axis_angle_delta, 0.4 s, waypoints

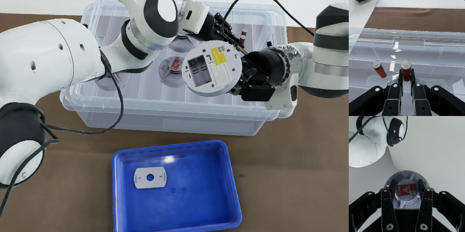R 338 -26 453, -55 71 45, -75 -65 11, 45. L 625 -111 228, 7 -81 -58, -100 -8 -2, 13. Camera 1 13 910, 50 4 -87, 7 -100 -1

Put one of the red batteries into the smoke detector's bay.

right position: 0.0 0.0 0.0; rotation: -0.67 -0.74 -0.09 0.1; gripper: 0.5
left position: -10.5 10.6 7.8; rotation: 0.79 -0.49 -0.37 28.1; gripper: 0.0
